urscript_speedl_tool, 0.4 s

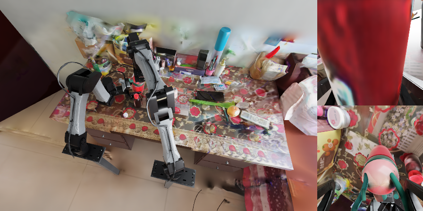R -99 602 591, -8 92 38, 16 38 -91, 98. L -131 751 611, 96 5 27, 25 27 -93, 73. Camera 809, 0 85 53, 100 0 0

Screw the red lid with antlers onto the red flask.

speedl(in_tool([0.000, -0.002, -0.111, 0.11, -0.03, -0.09]), a=5) # right
rq_move(1) # right
speedl(in_tool([0.001, 0.001, 0.001, 0.00, 0.01, 0.02]), a=5) # left
rq_move(170) # left
